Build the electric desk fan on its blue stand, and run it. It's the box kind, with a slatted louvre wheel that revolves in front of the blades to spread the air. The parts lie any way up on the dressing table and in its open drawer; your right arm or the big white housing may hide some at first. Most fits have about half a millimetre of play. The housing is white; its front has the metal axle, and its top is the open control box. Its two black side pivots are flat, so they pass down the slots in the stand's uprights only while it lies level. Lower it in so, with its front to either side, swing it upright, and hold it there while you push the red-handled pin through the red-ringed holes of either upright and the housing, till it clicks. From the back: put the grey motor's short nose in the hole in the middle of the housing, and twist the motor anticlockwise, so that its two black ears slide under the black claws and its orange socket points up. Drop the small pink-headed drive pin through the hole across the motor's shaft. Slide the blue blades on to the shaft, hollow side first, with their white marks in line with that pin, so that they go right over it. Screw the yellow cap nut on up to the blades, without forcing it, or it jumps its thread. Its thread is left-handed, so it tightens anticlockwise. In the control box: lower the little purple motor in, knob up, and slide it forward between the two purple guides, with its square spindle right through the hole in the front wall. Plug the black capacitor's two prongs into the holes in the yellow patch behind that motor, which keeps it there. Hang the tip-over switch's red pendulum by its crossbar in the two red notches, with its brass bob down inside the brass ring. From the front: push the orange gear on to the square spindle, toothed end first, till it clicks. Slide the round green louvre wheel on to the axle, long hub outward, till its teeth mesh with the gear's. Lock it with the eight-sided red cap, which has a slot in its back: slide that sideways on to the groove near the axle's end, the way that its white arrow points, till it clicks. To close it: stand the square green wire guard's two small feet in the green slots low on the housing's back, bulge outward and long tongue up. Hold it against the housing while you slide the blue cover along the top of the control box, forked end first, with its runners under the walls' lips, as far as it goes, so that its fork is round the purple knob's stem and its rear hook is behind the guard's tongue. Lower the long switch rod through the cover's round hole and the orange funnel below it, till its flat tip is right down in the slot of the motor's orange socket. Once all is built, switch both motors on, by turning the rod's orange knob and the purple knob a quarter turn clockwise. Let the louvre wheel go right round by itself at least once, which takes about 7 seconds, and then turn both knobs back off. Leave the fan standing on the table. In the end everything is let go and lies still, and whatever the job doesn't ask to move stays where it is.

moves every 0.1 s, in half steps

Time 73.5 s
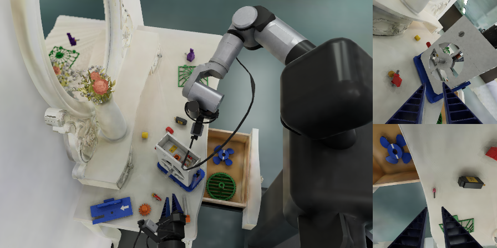C560 R511767410503597524403497525028e545674435 L481761328490514598567428517031e521697237

R502534510
R503524508
R503520506
R499524506
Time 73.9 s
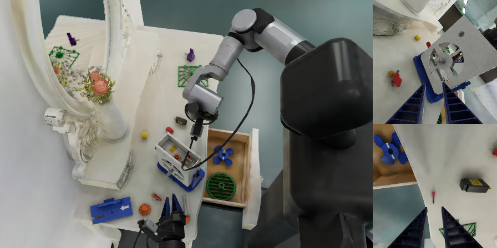C560 R511772412503597524403497525028e545676434 L481761328490514598567428517031e521697237

R503526508
R501514504
R502512502
R500514502
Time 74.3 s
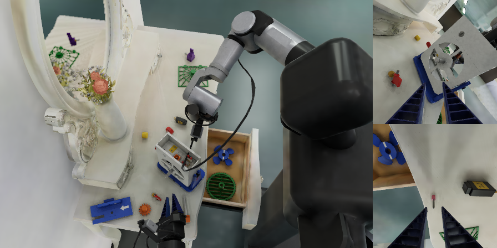C560 R511776413503597524403497525028e546678434 L481761328490514598567428517031e521697237

R503514504
R501512504
R501514504
R501514504
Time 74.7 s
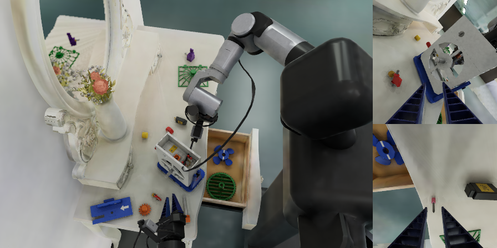C560 R511778413503597524403497525028e546679434 L481761328490514598567428517031e521697237

R502510502
R502504500
hold
hold
hold
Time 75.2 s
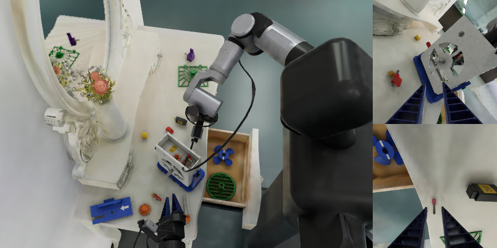C560 R511779413504597524403497525028e546679434 L481761328490514598567428517031e521697237

R500500500500500498473
R500500500500500498473
R498500500500500500488
hold
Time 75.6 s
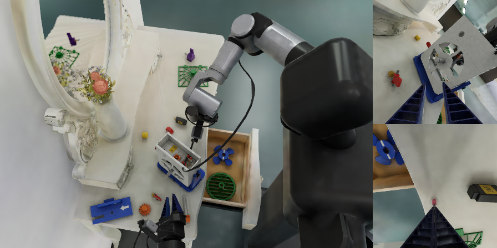C560 R511779413504597524403498525003e546679434 L481761328490514598567428517031e521697237

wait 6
R498480500
R500462500
R492462501495506507498
R488472500490512512498
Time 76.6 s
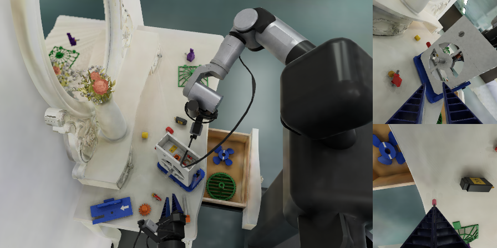C560 R510773414501598522404495528003e548675436 L481761328490514598567428517031e521697237

R490484502484516517498
R496496499479518522498
R500500500479518522498
R500500500479518522498
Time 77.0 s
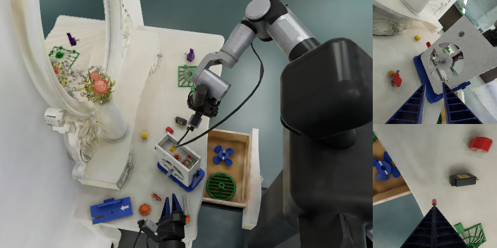C560 R508772413487599508410485542003e557670442 L481761328490514598567428517031e521697237

R498500500479520522498
R500502502479520520498
R500502500479520522498
R500502502481520521498
